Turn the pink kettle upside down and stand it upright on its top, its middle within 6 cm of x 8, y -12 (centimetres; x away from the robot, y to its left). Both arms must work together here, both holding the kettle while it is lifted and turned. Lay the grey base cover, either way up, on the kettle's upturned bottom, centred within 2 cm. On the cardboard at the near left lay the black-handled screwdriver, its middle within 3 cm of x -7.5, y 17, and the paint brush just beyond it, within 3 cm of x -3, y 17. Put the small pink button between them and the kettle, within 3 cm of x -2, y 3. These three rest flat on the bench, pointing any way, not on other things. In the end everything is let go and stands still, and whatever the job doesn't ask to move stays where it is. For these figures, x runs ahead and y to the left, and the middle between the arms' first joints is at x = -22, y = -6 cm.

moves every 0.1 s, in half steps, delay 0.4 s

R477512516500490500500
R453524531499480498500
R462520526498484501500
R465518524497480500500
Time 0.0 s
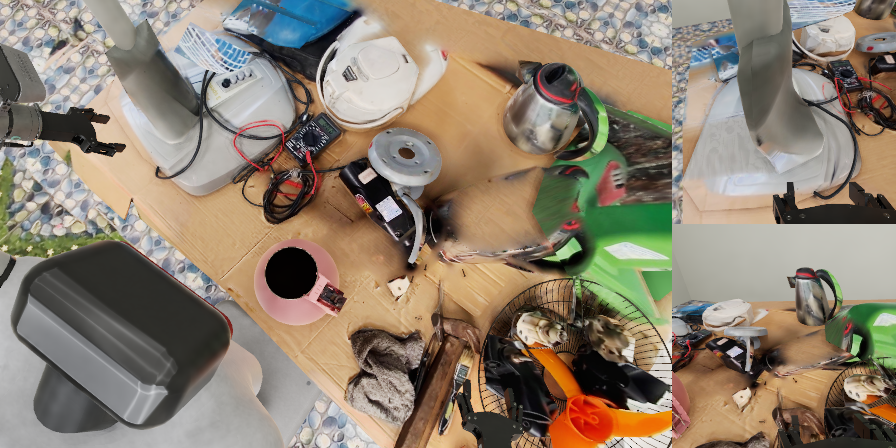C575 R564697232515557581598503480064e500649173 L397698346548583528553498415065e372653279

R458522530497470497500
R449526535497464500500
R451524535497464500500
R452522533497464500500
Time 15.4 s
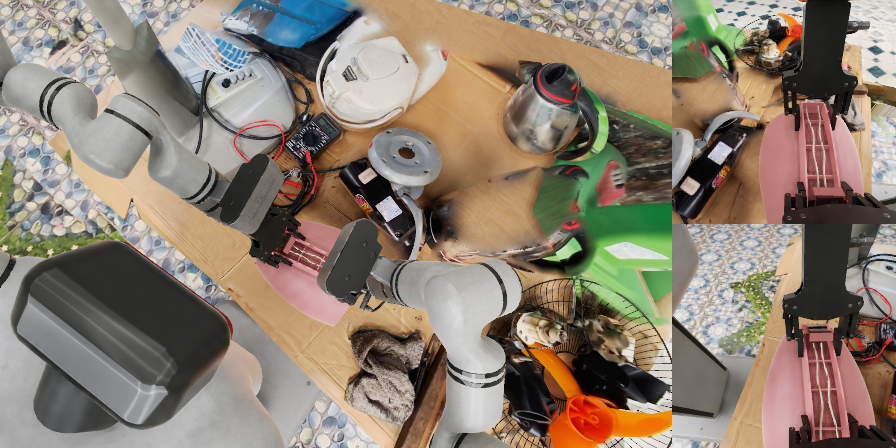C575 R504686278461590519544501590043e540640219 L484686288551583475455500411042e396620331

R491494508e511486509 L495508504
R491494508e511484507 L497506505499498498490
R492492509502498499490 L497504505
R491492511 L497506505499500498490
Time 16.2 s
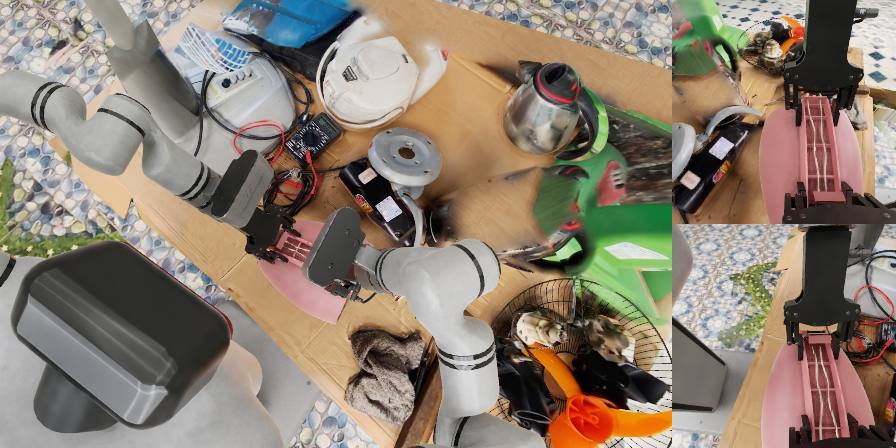C575 R502685280465592517543500590042e541637224 L482689290553581474457500410042e389622330

R492494509502498499490 L498504504
R491494508 L498504504499500498490
R491494508 L497506503
R489496509500498500490e505488509 L497506503
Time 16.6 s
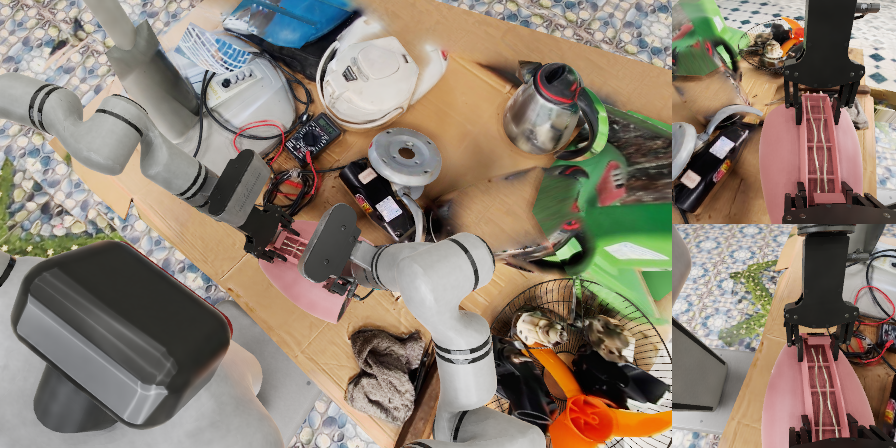C575 R501685281466593516543500590042e541636225 L482690290554580474457500410042e387623329

R489496509e506486510 L497506503499500498490
R491492508 L498504504e485508492
R491492508503500500490 L498504501
R492494506
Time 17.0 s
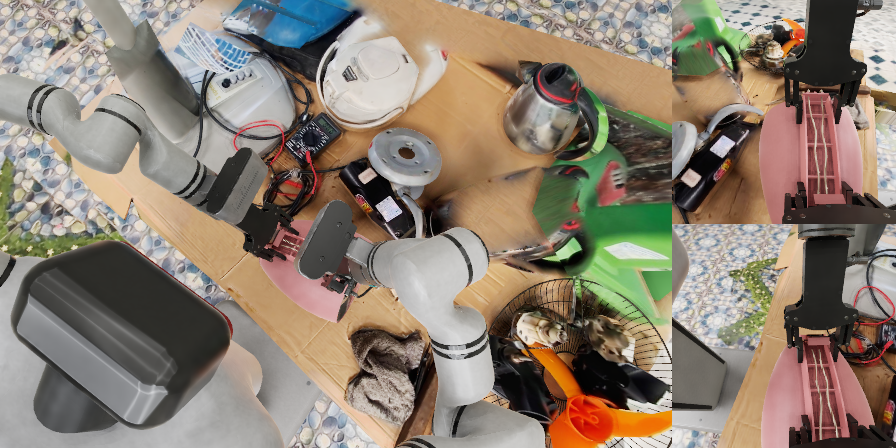C575 R500685282467593515543500591042e541636227 L481691291555579474457500410042e385623328

R494494505
R495496504
R495496504
R495496504
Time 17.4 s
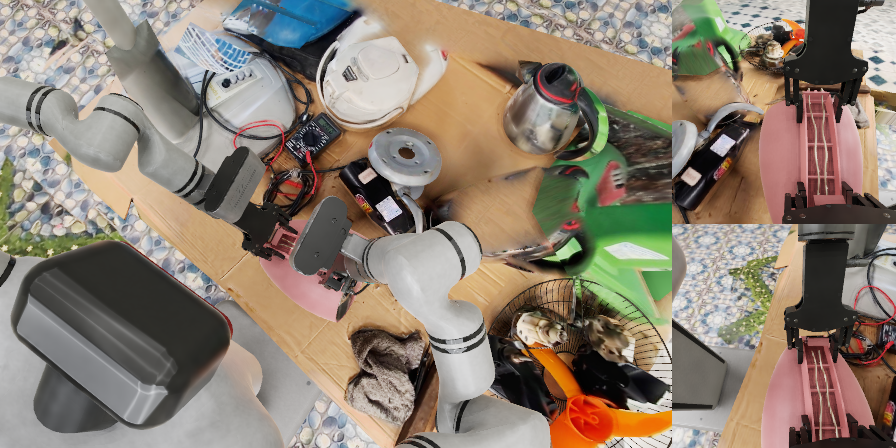C575 R499685282468593515543500590042e542634228 L481691291556579473457500410042e384624328

R495496504
R495496504
R497498503
hold
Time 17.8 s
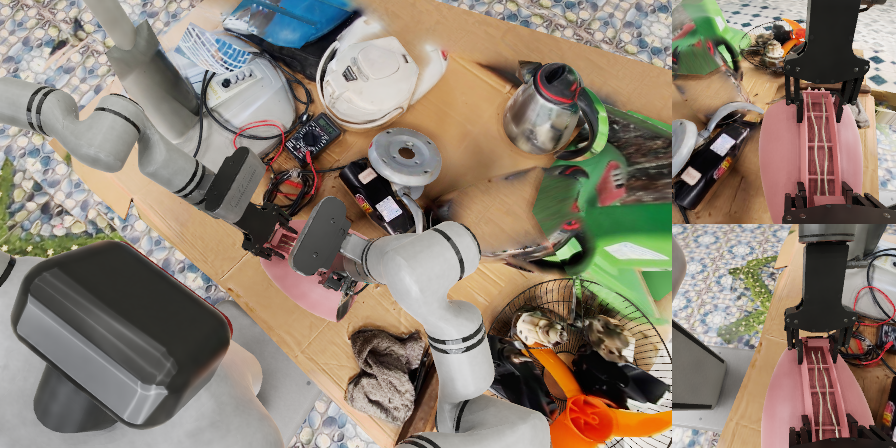C575 R499685283468593515542500591042e542634228 L481692291556579473457500410042e384624327

hold
R489496509497498497490 L495506504498498494490
R482494515496498493490 L492514509496498493490
R479494518496496493490 L491514511496496493490
R482494515495496491490 L492510509496496493490
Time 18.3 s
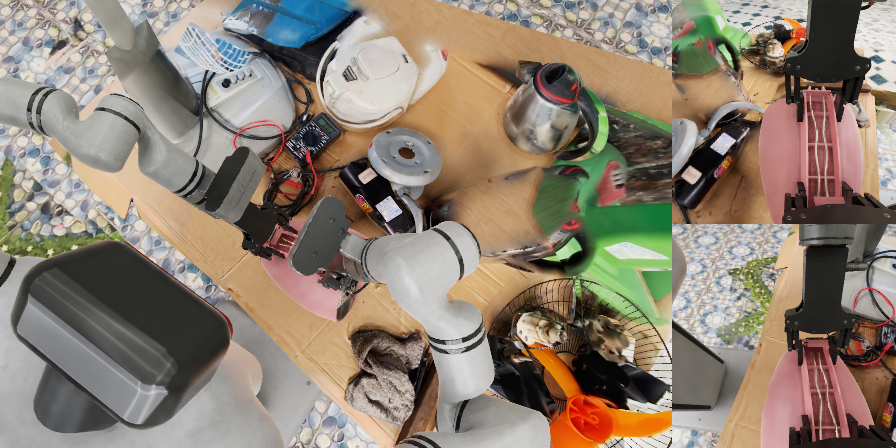C575 R499684283468593516542499591042e542634229 L480692292555579474457500410042e383625327

R479492515497498490490 L492510509496498493490
R479490518497498490490 L492508512496498493490
R486494512498498494490 L494506508496496495490
R485496513498498494490e495476528 L494506508496496495490
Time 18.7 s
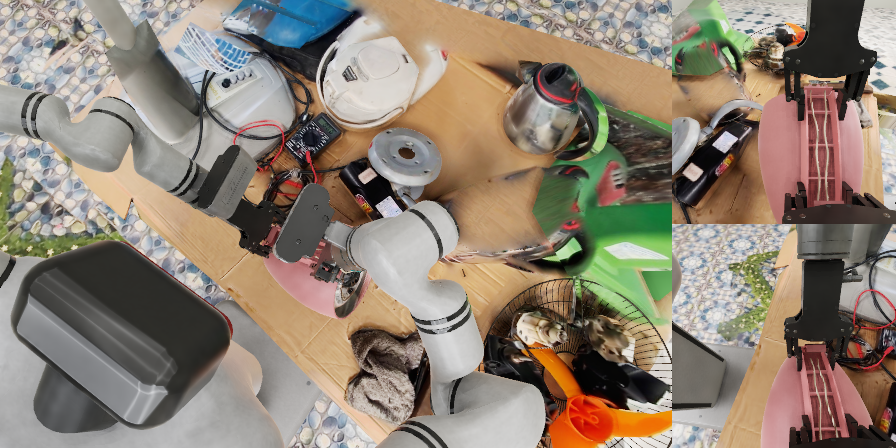C575 R496683286471595513541500591041e540632235 L479695293559576473458500409042e379626325

R483496514495498491490e491470536 L495508509498498494490
R480492519497496490490 L496510511496496493490
R483494511498498494490 L496506508
R485502510498498494490 L497510505497498497490
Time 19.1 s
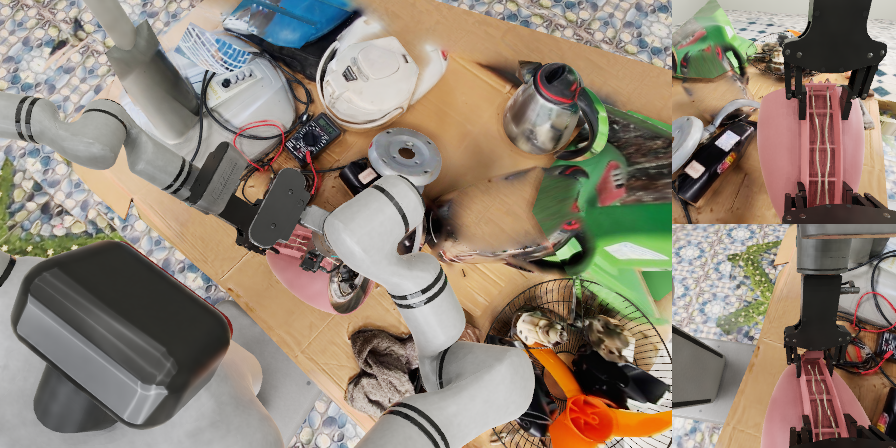C575 R492682288476597511540500591041e537629243 L477697295563572472459500409042e374626322

R485506513497498490490 L499516508498498494490
R479506515497498490490 L499520508496496493490
R479510515497496490490 L499522506494496492490
R480516514497496490490e473482527 L501524504495496494490
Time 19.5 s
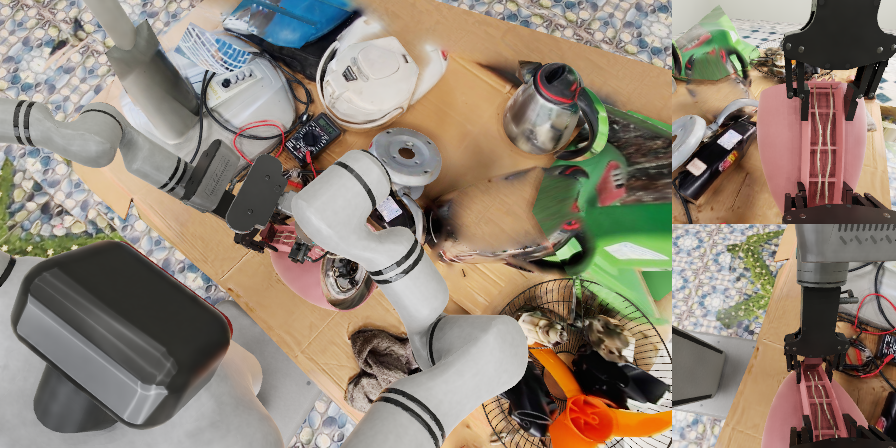C575 R488681291481598508539500592040e533624250 L477698296566569471460500408042e371627320

R480516514498498491490e475482526 L503526503495496494490
R483510511 L504516502498498494490
R486512512498498494490 L504518502496498495490
R489520512496498493490 L505522503498498494490
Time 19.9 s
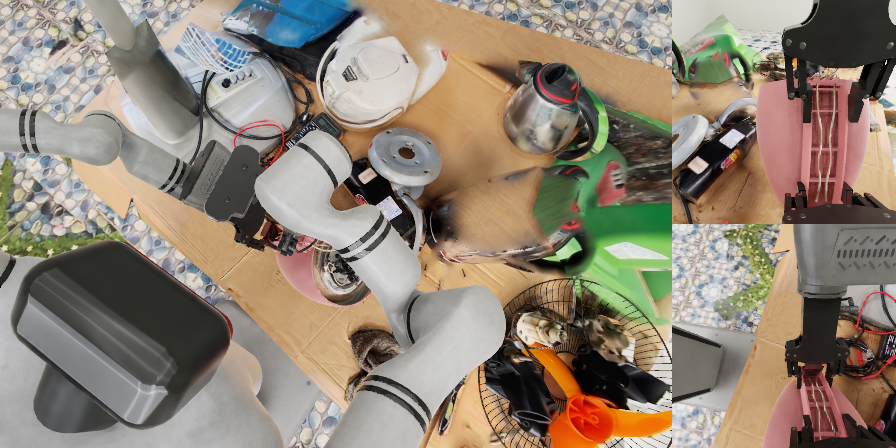C575 R484683294488599505538500593039e528622256 L476703298570565471461501408042e369631316

R485522510498498494490 L506524501496496495490
R485518510498498494490 L507520499496498495490
R488520510498498494490 L508520501496498495490
R489522509499498496490 L508522501496498495490
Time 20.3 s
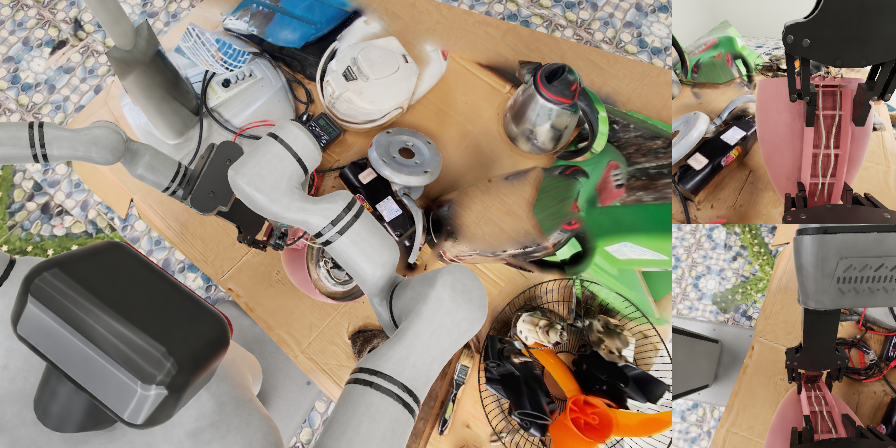C575 R482686296493600503537500593038e523620259 L477707298573562471462501408042e369636312

R490524506499498496490e486490509 L509522498496498495490
R490520506e488486510 L509518498496498495490
R492516506499498496490 L510514497496498495490
R498510504 L507506496
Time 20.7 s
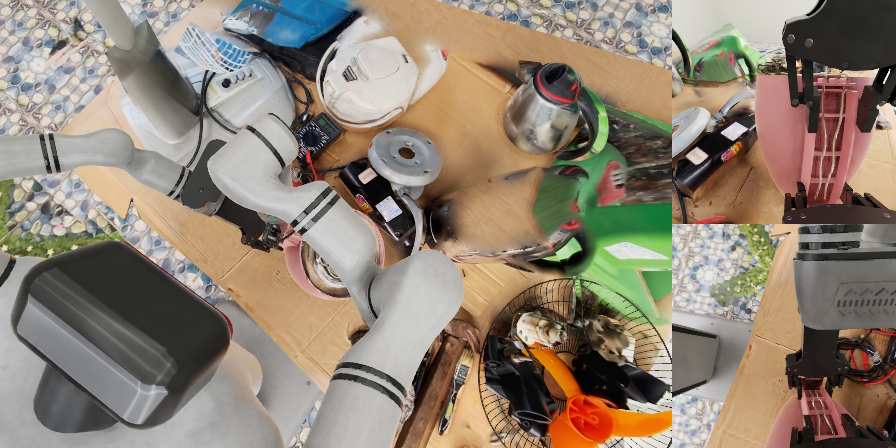C575 R479690298497600501537500593037e518619262 L477713299575560471463501407042e371641307

R498510501 L506506498
R500514503 L506510501
R500516503500500497490 L507512499500500497490
R501514502e494486508 L506510498
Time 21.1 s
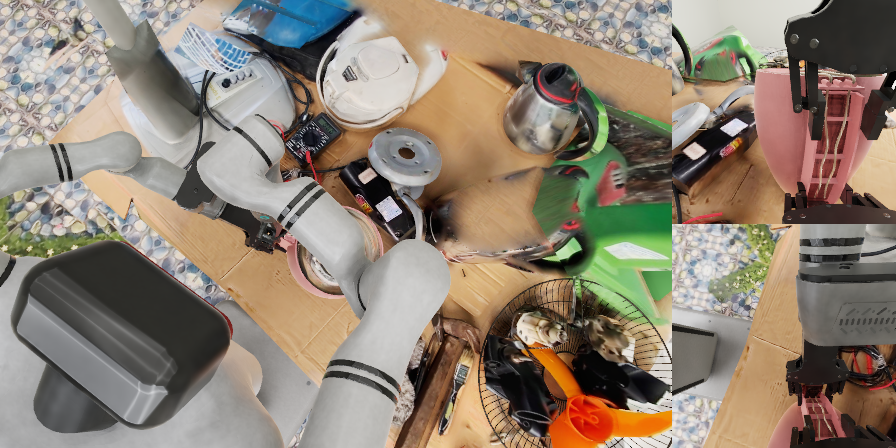C575 R478694299500600500535500593036e516618263 L478717299576557471464500407042e373644304

R503514500499500496490e495482509 L503508497497500497490
R507510502 L504506499
R508510501 L506506498
R508510501498500494490 L504506499
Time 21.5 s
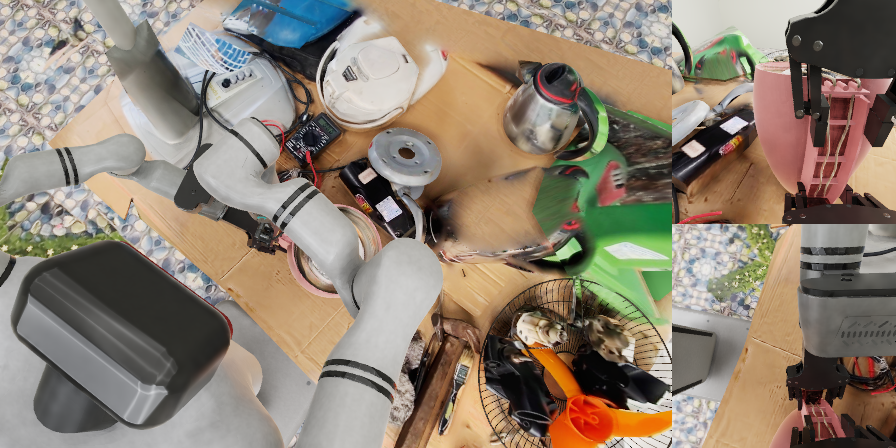C575 R476697300500600500535500594036e515619264 L479719299577557471464500407042e375646303

R508510501 L503506500
R508510501 L503506500
R510508499e501486504 L503506500
R512508498e504484505 L503504500500500497490
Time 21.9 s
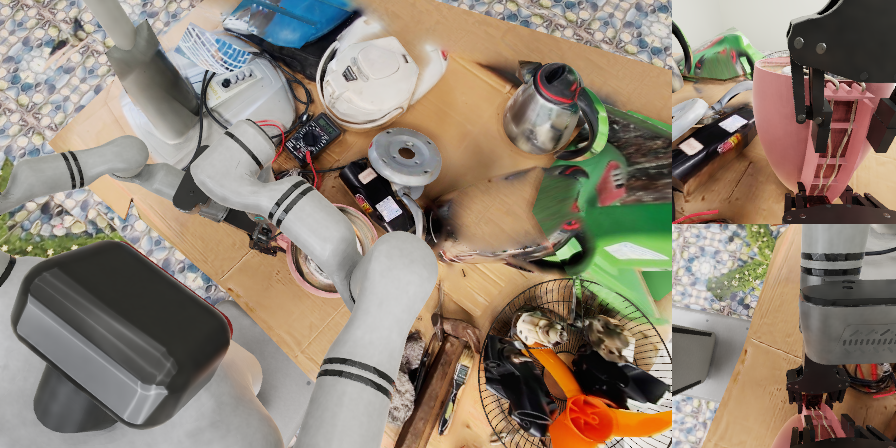C575 R476699300501600500535500594036e514617265 L480721299578555470464500407042e376648301

R513506497 L503504500
R513506497 L503504500
R513506497 L500504500
R512508498 L498506501
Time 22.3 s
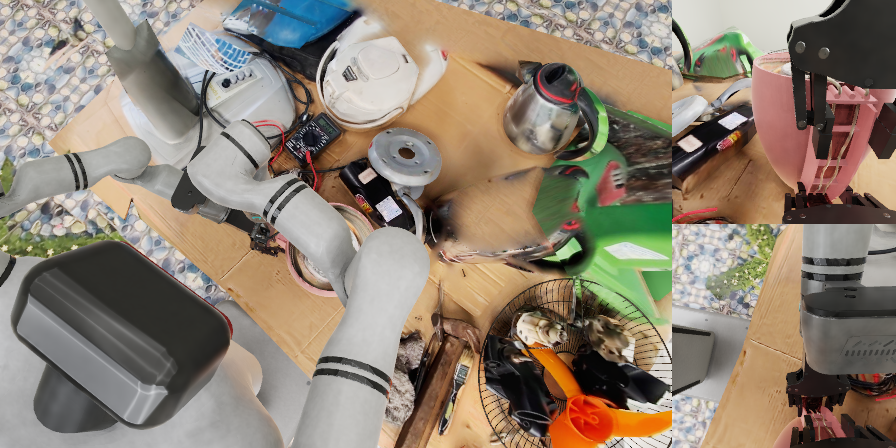C575 R475700300501600500534500594036e513616265 L480723299578555470464500407042e377648301

R512510498 L498508501
R513510497e498488504 L501508502
R515508496e499486506 L500506503
R517506496498500494490 L500506503
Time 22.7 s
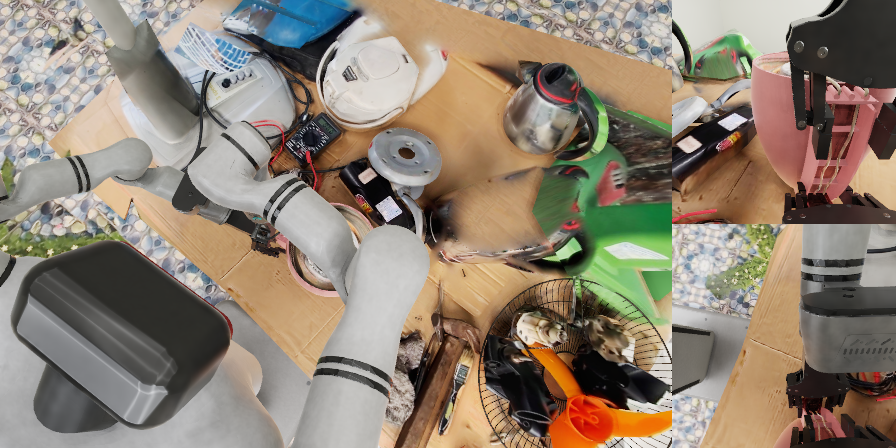C575 R475701300501600500534500594036e513615266 L480723299579554470465500406041e378649300

R516506497498500494490 L500506503
R517506496 L500504503
R517504496 L498502504
R517504496 L497502503
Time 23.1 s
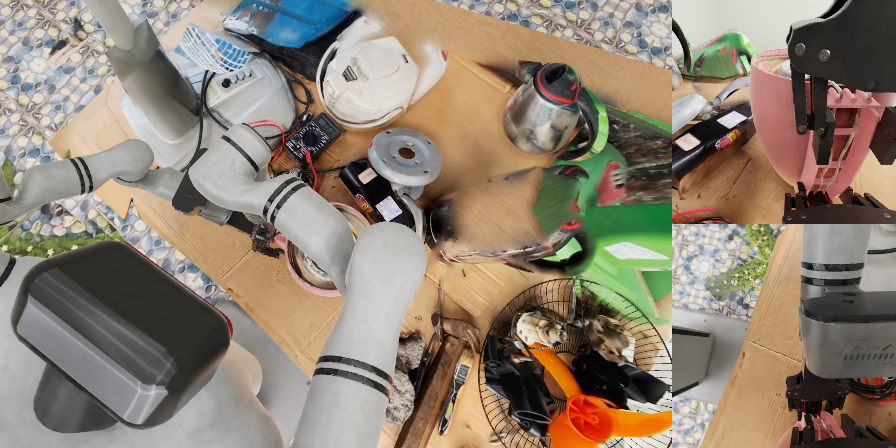C575 R474702301501600500534500594036e513614266 L480724298579554470465499406041e379650299

R517504496 L497502503
R517504496 L498502504
R516502497 L498502504
R515502496
R515502496
R515502496
R515502496
R515502496
R515502496
R515502496
R515502496
R515502496
R515502496499502496525 L498502501500500500519
R515500496499502496525 L497500503500500500519
R510498497497500497521 L496496501500498500516
R494492505501500502505 L501490492
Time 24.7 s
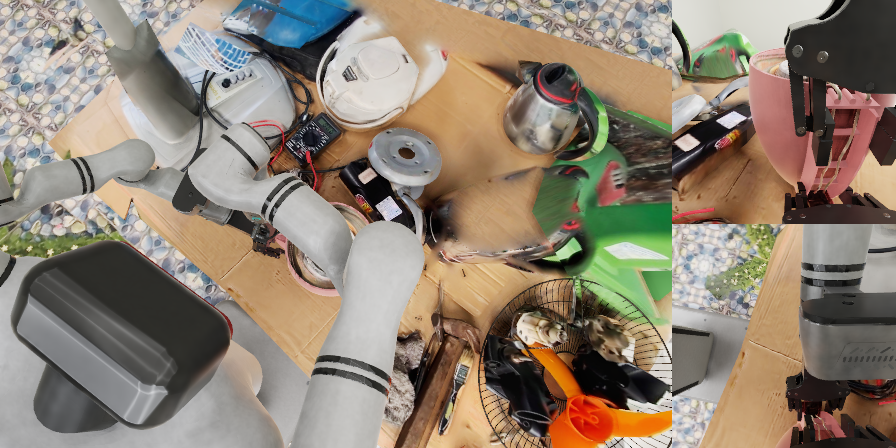C575 R474703301501600500534500594036e512614266 L481725298579554470464500407041e379650299

R495482504 L489490496
R495472504 L482484500
R495466504e505470506 L478482502
R494468502e505468506 L480480504
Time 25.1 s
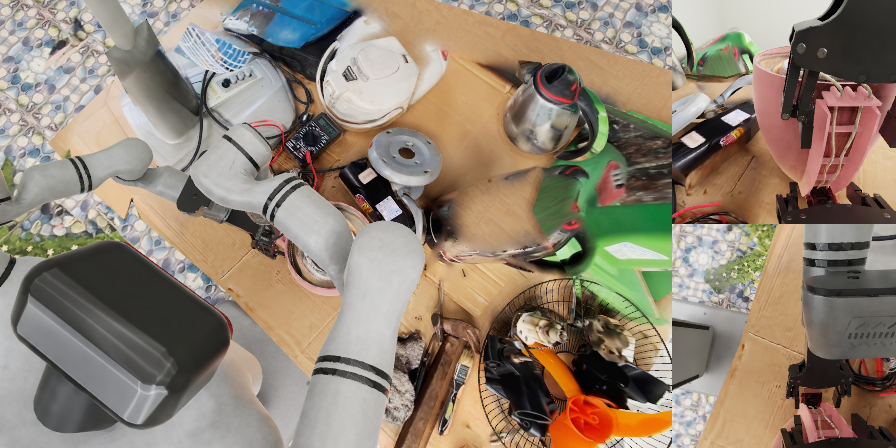C575 R477703300504600499534500594059e512614266 L480725300579555471465501406059e378650299

R495468507 L478480502
R497468505 L478480502
R495476504 L484486500
R495488504 L495492497
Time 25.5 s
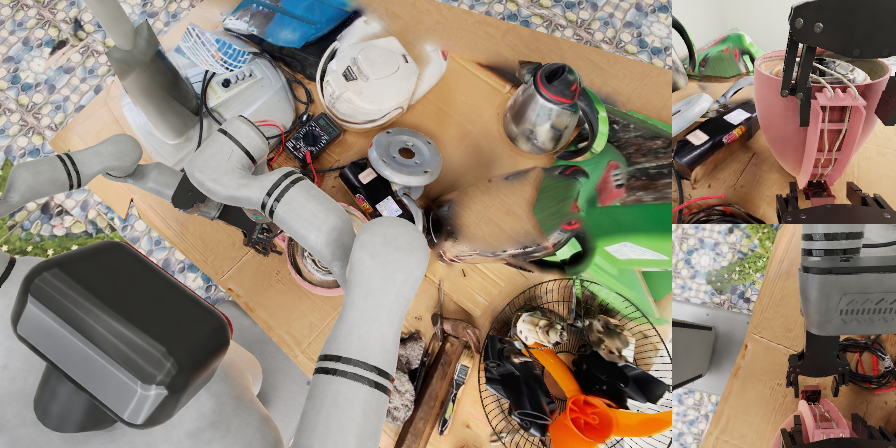C575 R477698299504600498535500594059e513611267 L476722301579555471465501406059e375648300

R494494502 L502494493
R494496502 L505494493
R494496502 L503496495
R494498502 L503496495
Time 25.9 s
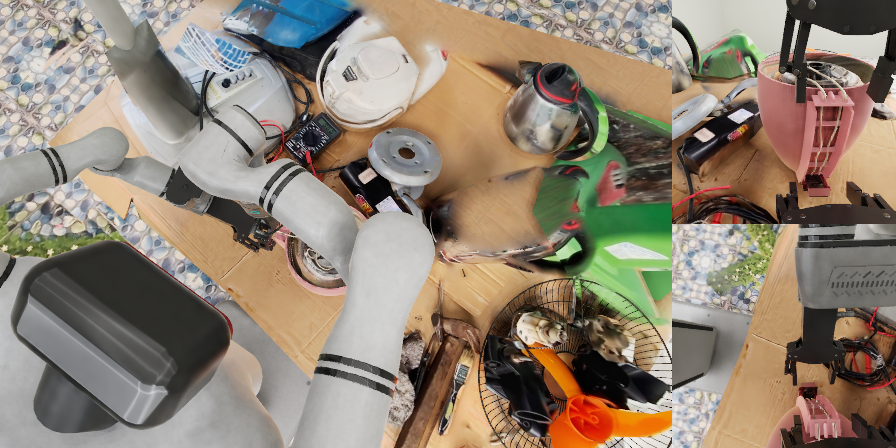C575 R477693300504600499534500594059e513607268 L472720303578555472465501406059e371646300

R494498502 L505496493
R497498503 L503496495
L503496495
L502498496
hold
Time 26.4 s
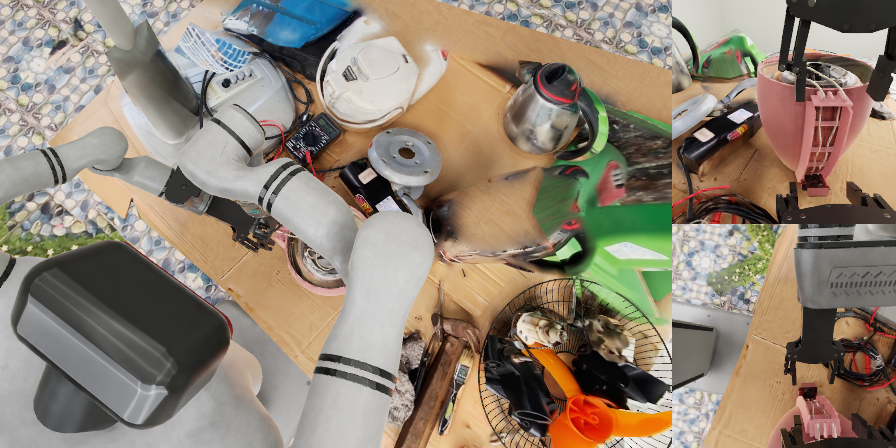C575 R476693300504600499535500594059e513607268 L472720303579555471465501406059e371646300

hold
L488498510498498501500e494496502
L454492536498494504500e475482505
L407482570499488508500e450462505
L365466592499484511500e429440505
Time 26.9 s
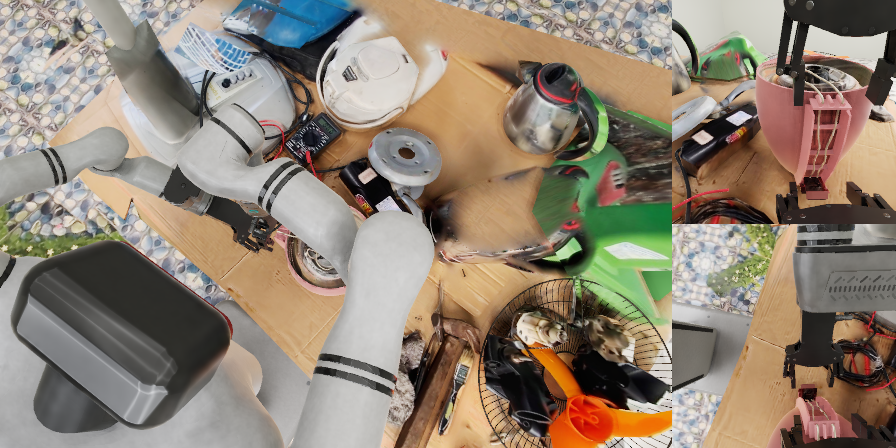C575 R476693300504600499535500594059e513607268 L472719302579554471465501406059e371646300

L338444599500484513500e418420501
L325420596504486515500e415402498
L325396581504490515500e420388491
L337380561506494513500e432380487
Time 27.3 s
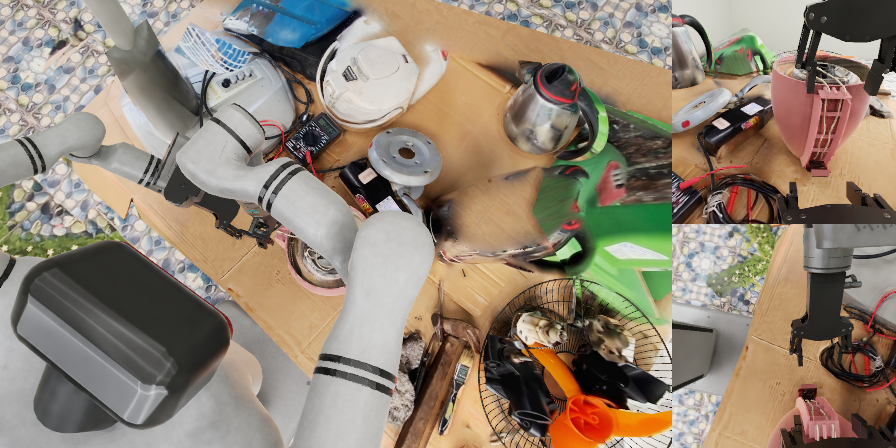C575 R476693300504600499535500594059e513607268 L460716311579556474470498405059e364640300

L360372539507498515500e446376485
L388376518507504515500e463382487
L416392502505508512500e478398490
L444418495503508510500e491424492
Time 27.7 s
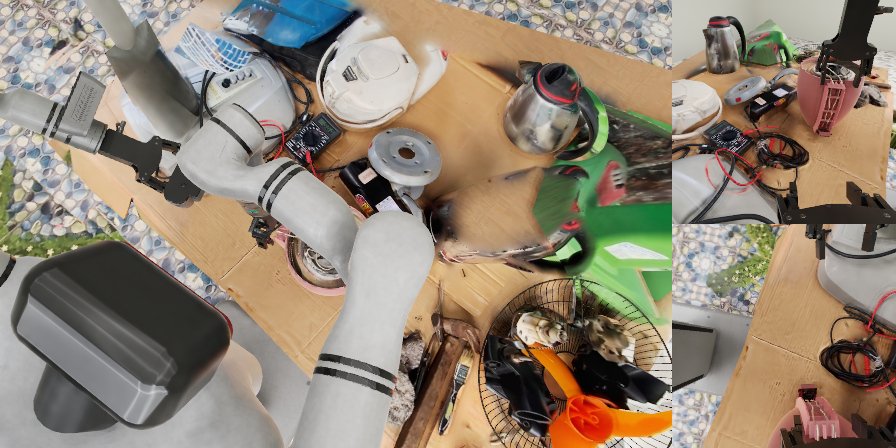C575 R476693300504600499535500594059e513607268 L427697329576563482479498402059e349621300

L468450496502506509500e496452495
L486482496e499480498
L494496499
hold
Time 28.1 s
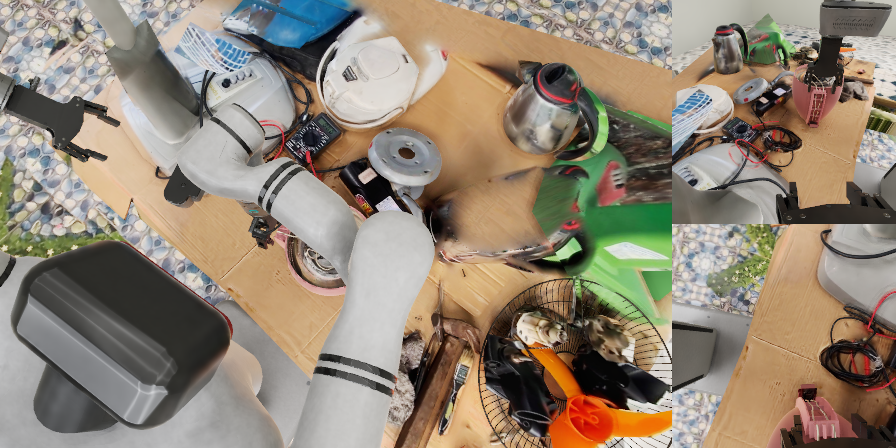C575 R476693300504600499535500594059e513607268 L407673332570569483476500403059e342601297

hold
hold
hold
hold
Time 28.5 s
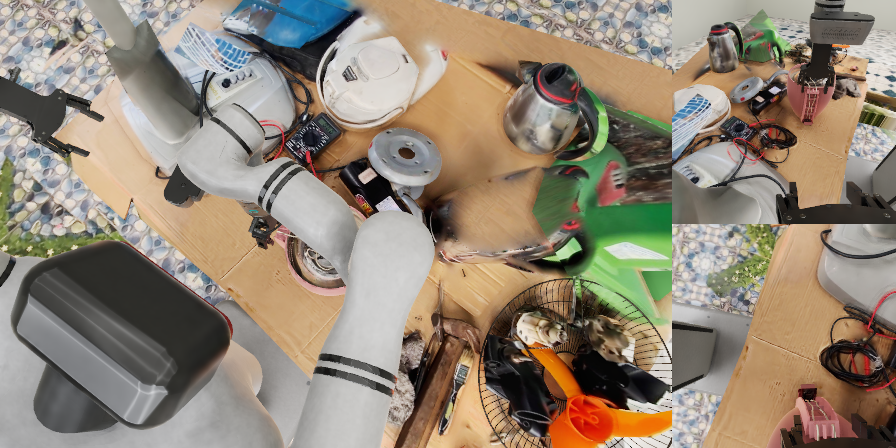C575 R476693300504600499535500594059e514607267 L404669332568571482474500403059e341596297

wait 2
R524490485500498503505
R549480472499494506505
R553482474498496504500
R553484474499496506500
R558482470501492507500
R570482468499492506500
R547488479
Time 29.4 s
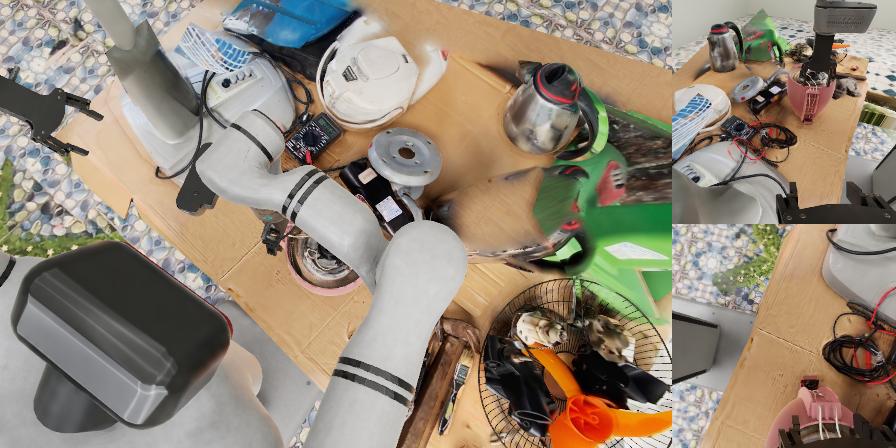C575 R481690297501600499531500595063e521606265 L404669332568571482474500403059e341595297

R545496473500498503500
R552498462499492506500
R566500458498492504500
R544502474e532514460
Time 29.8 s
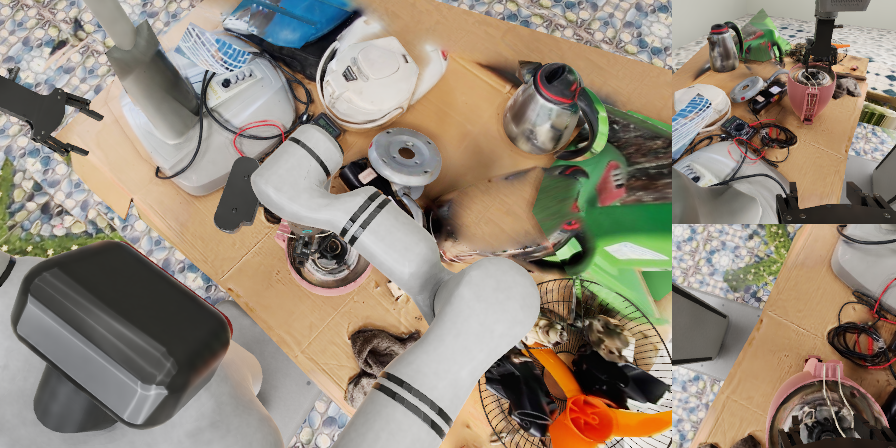C575 R492686292497600499525501597063e534605257 L404669332568571482474500403059e341595297

R541506471500496503500e529518457
R548510457498490504500
R561510449497492503500
R541506468
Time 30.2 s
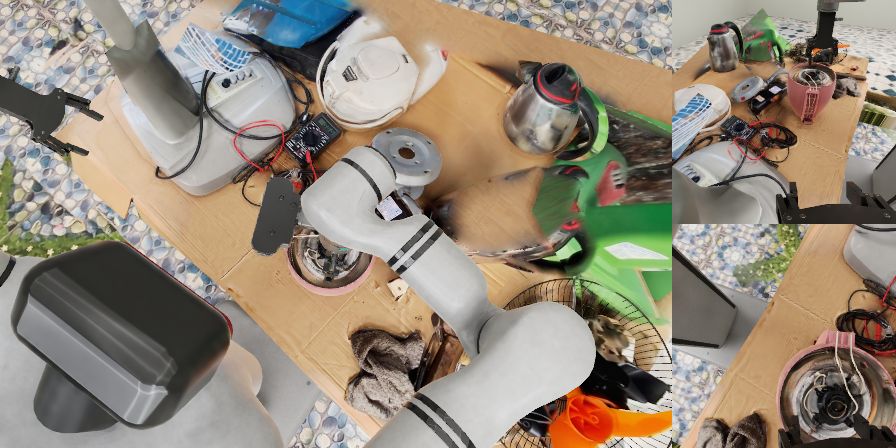C575 R502686285494600499519502598063e543605248 L404669332568571482474500403059e341595297

R538508468498496501500
R543512458500488503500
R554514447497490503500
R537510464
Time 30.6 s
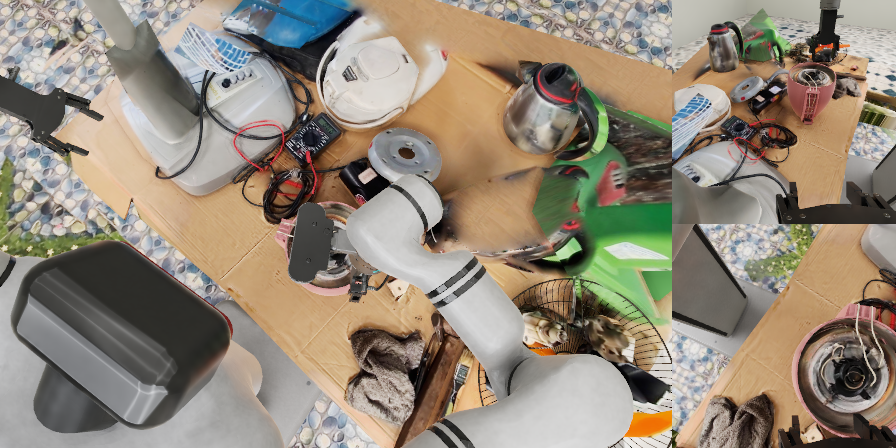C575 R511687278492600498513503599063e550607238 L404669332568571482474500403059e341595297

R535510463498496501500
R541512453500490503500
R551516442497492503500e512510430
R533510462e506510454
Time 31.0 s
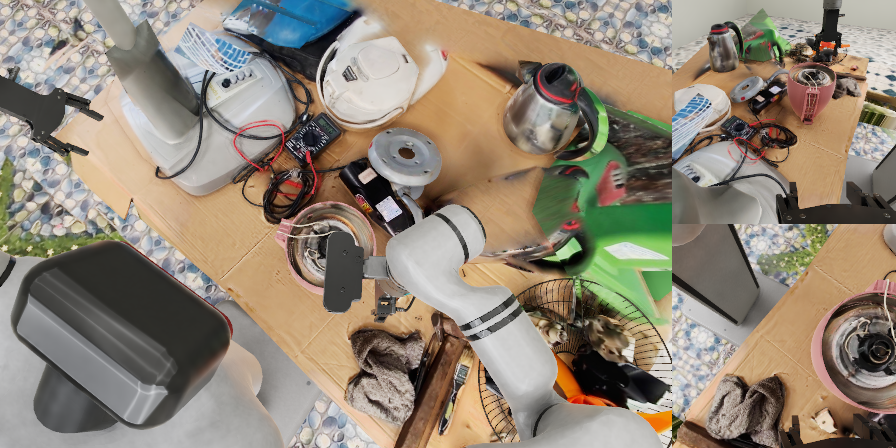C575 R520689270491599496505504600063e554607227 L404669332568571482474500403059e341595297

R533514459498496501500
R540516451500488503500
R547518437497490503500
R529512460
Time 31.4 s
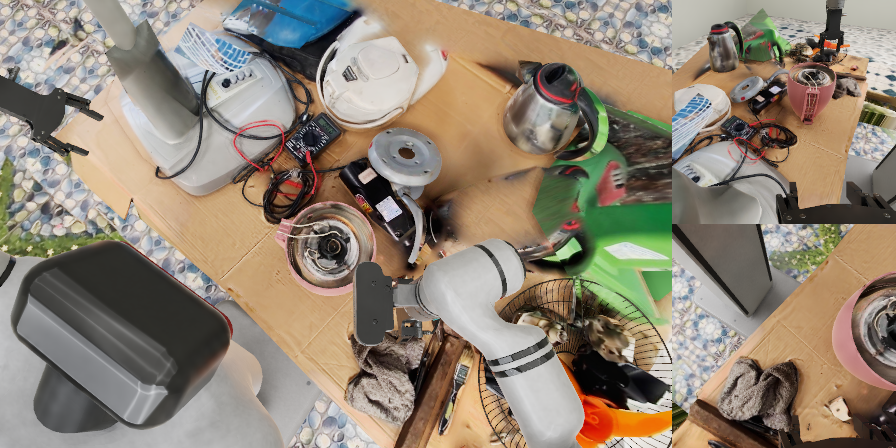C575 R528691262489599496498504600063e557608217 L404669332568571482474500403059e341595297

R529514460498498501500
R536518452498492501500
R544522437496492501500
R529514457
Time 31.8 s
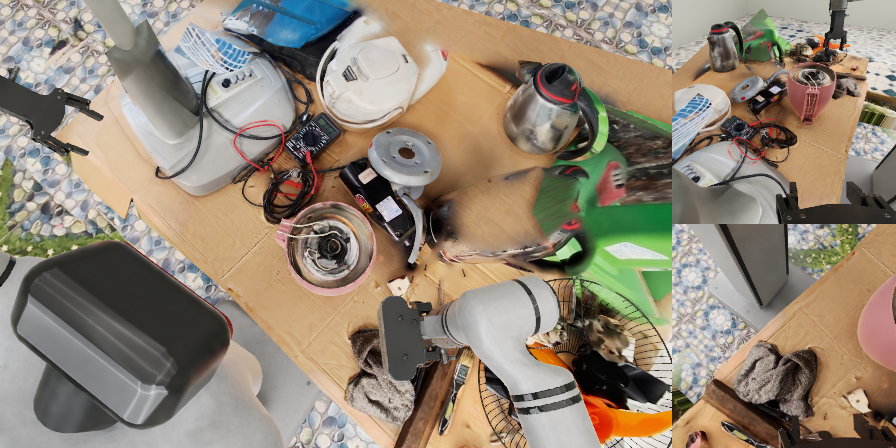C575 R535694253488599494490505599063e558607206 L404669332568571482474500403059e341595297

R527514457498496501500
R533520449500492503500
R540524435498494504500e487508453
R525516458e490510469
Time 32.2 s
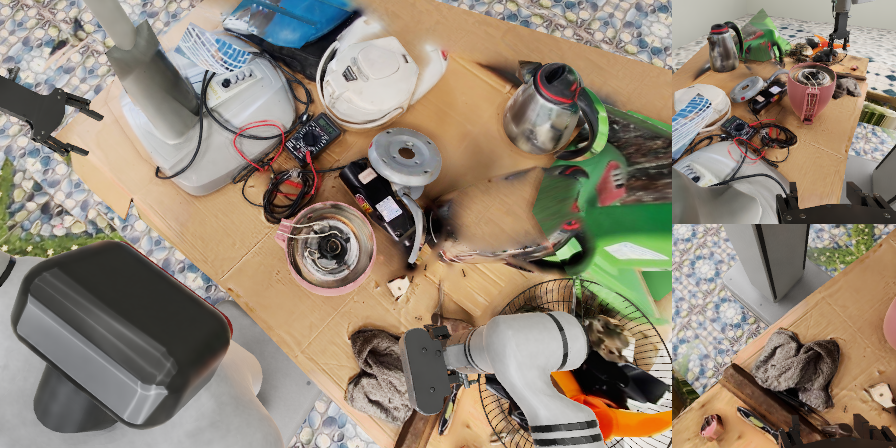C575 R542697243487599493483505598063e557606198 L404669332568571482474500403059e341595297

R521520454497498503500
R528524446498492504500
R534528435497494503500
R521518459
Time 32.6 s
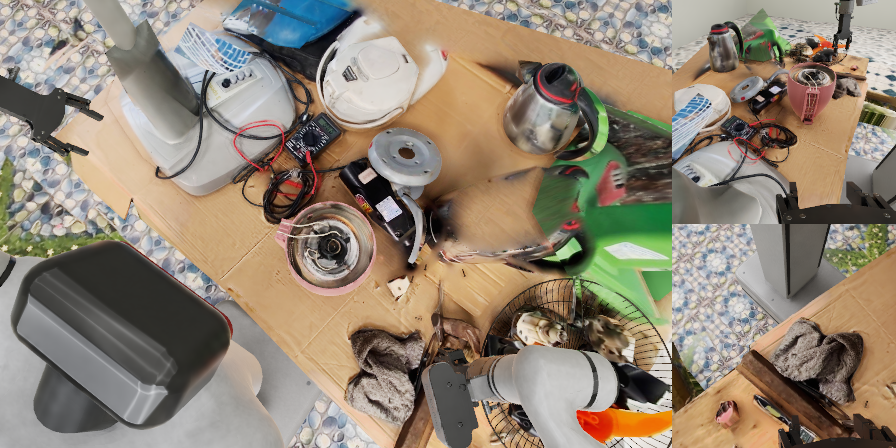C575 R549700234486599492477504597063e555606190 L404669332568571482474500403059e341595297

R519520458500496503500
R525526445501492504500
R527530433500496503500
R517520457
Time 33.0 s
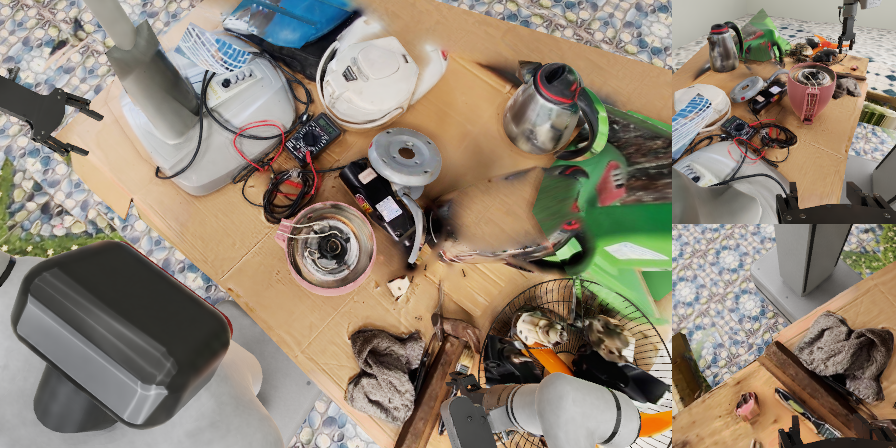C575 R554705225484598491472505596063e553607184 L404669332568571482474500403059e341595297

R515522456498498501500
R522530448501494502500
R520534439501496504500
R510524455
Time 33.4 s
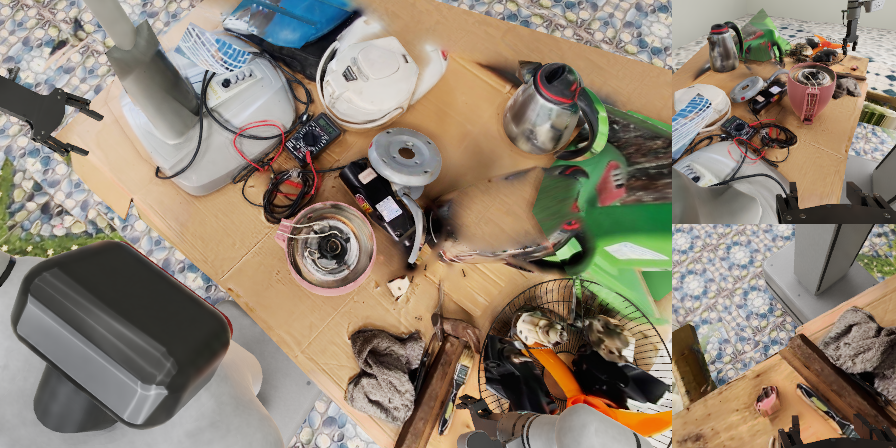C575 R559710215483598491466503594063e551608180 L404669332568571482474500403059e341595297

R504524471500500503500
R502528475
R499528474501500502500
R499522477
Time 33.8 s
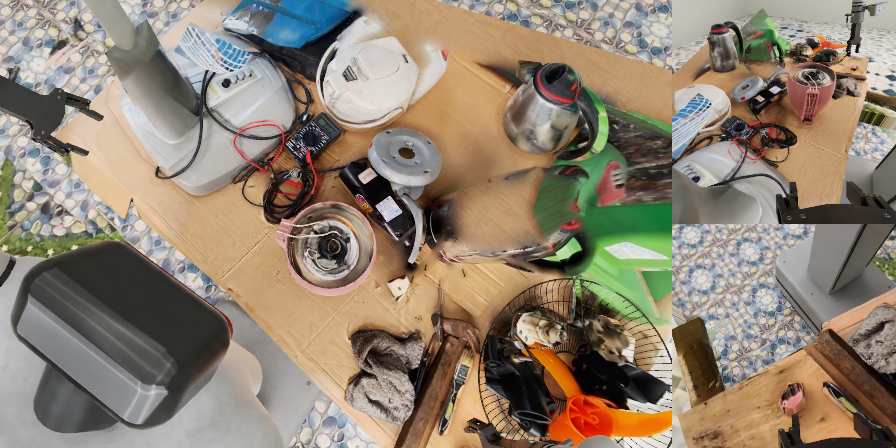C575 R564715205482598491462502593063e549610177 L404669332568571482474500403059e341595297

R499518480
R498514486498500501500
R498512486
R498510488500498500500
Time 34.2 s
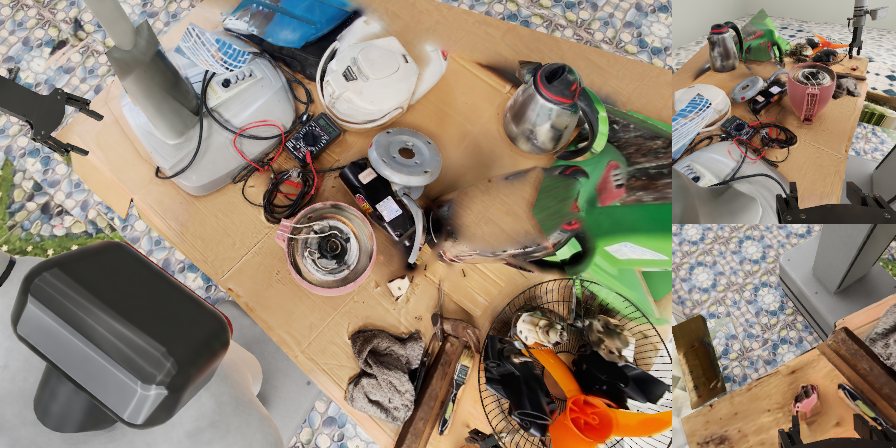C575 R565719201482598492461500592063e548612176 L404669332568571482474500403059e341595297

R499510490
R498510488e493516498
R498510488
R495510488
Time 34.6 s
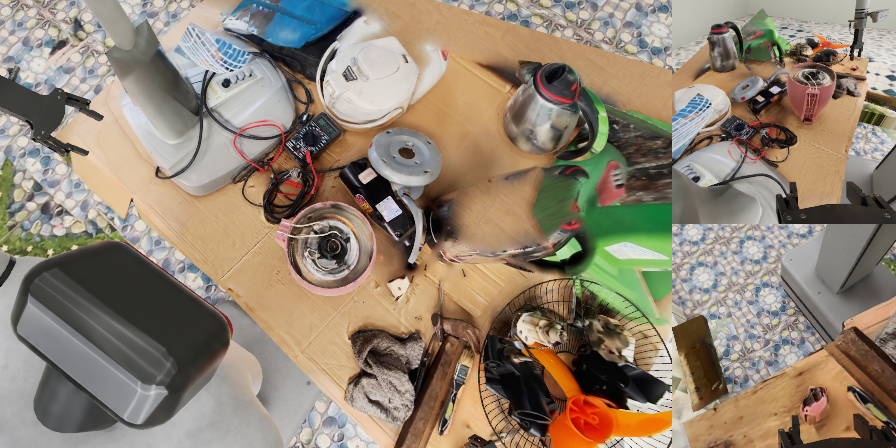C575 R566722198481598492461500592063e547614175 L404669332568571482474500403059e341595297

R495506491
R496502495
R496502495
R496502495
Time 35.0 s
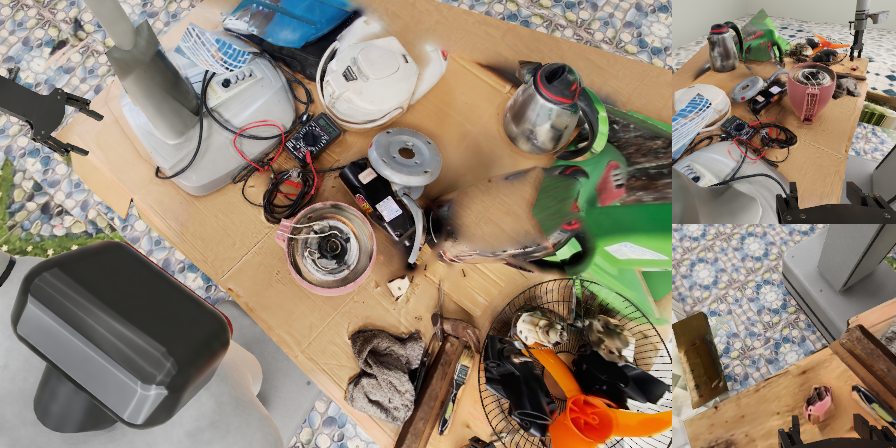C575 R566723197482598492460500592063e546615175 L404669332568571482474500403059e341595297

R497502497
hold
hold
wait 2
R494520499500496503500
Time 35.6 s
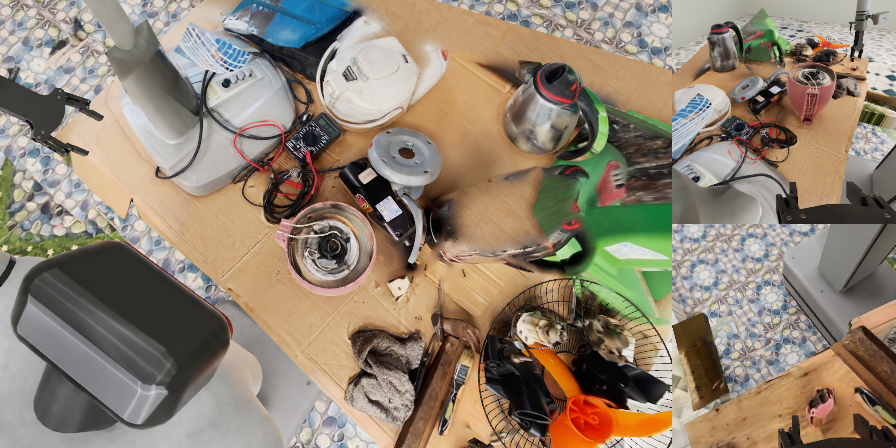C575 R566724197481598492460500592063e546616175 L404669332568571482474500403059e341595297

R491538502
R491540508501496502500
R496522508
R498518504
R500520503
R496520501
R497516503
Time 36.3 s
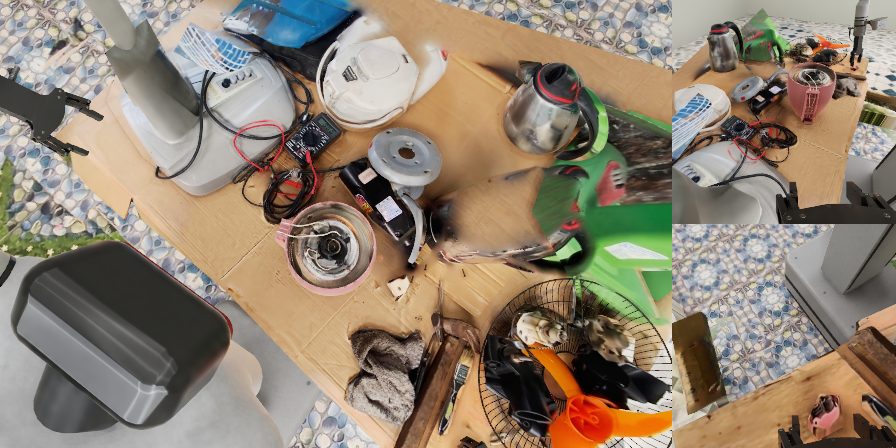C575 R564730196480598491458500591063e546620177 L404669332568571482474500403059e341595297

R498514504
R500512503
R500510503
R500510503
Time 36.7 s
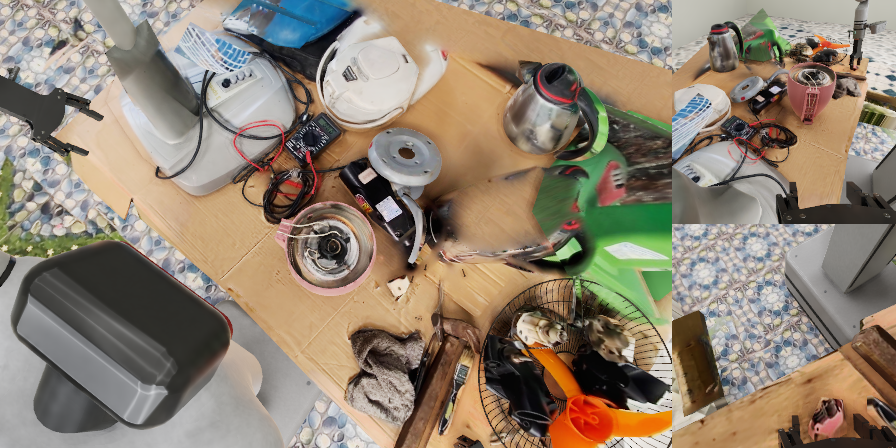C575 R563734196480598491458500591063e545623178 L404669332568571482474500403059e341595297

R500510503
R500506503
hold
hold
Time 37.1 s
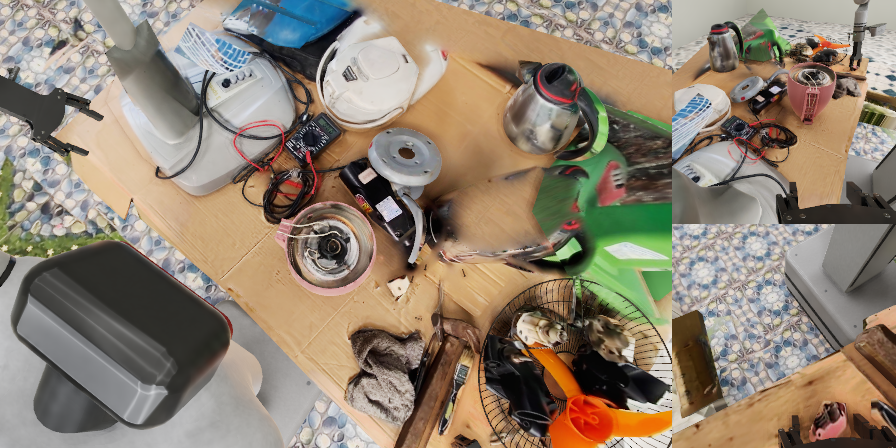C575 R563736196480598491458500591063e545624179 L404669332568571482474500403059e341595297

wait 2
R501500502500498500460
R501500502500498500460
R501500502500500500460
R500500500500500500460
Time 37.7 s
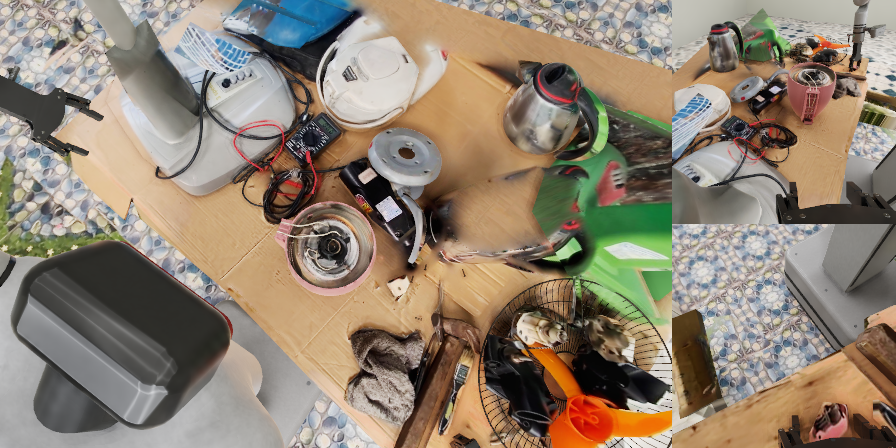C575 R563737196480598491458500591063e544625179 L404669332568571482474500403059e341595297

R500500500500500500460
R500500500500500500460
hold
hold
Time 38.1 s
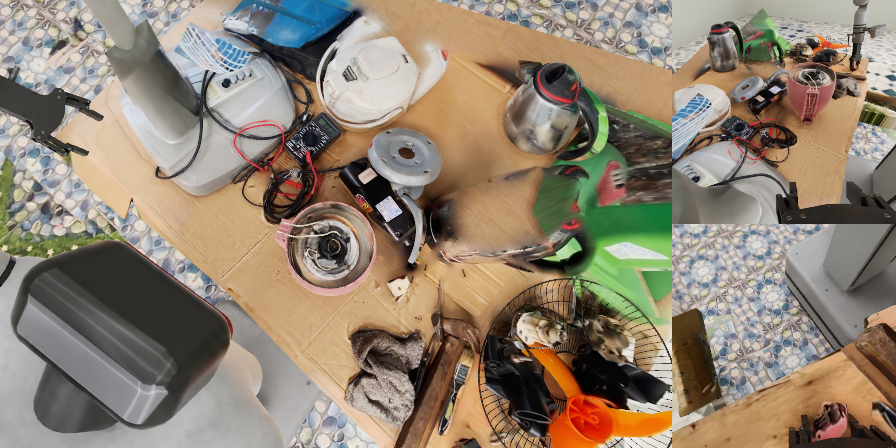C575 R563737196480598491457500590043e545625179 L404669332568571482474500403059e341595297

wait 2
R500482500
R500464500
R479450512496506501490
R458446527494510502490
R449456535494508502490
R450468531491510502490
